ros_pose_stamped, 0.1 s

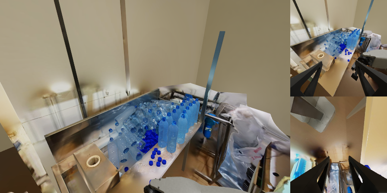R 417 24 74, 0 0 -100, 78 63 0, 52. L 321 218 417, 96 -17 -20, -18 -98 -1, 89. Base. Head 0 24. Camera 146 61 797, 92 -1 -40, -1 -100 -1
right_pose: {position: {x: 0.4173, y: 0.0235, z: 0.0740}, orientation: {x: 0.430, y: 0.903, z: -0.001, w: 0.002}}
right_gripper: {position: 0.0520}
left_pose: {position: {x: 0.3207, y: 0.2180, z: 0.4171}, orientation: {x: 0.772, y: -0.070, z: 0.630, w: 0.053}}
left_gripper: {position: 0.0892}
base: {forward: 0.0000, left: 0.0000, turn_left: 0.000}
head: {pan: 0.000, tilt: 0.427}

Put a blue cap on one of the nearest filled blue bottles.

right_pose: {position: {x: 0.4173, y: 0.0235, z: 0.0740}, orientation: {x: 0.429, y: 0.903, z: -0.001, w: 0.002}}
right_gripper: {position: 0.0517}
left_pose: {position: {x: 0.3208, y: 0.2179, z: 0.4172}, orientation: {x: 0.771, y: -0.071, z: 0.630, w: 0.053}}
base: {forward: 0.0101, left: -0.0004, turn_left: 0.000}
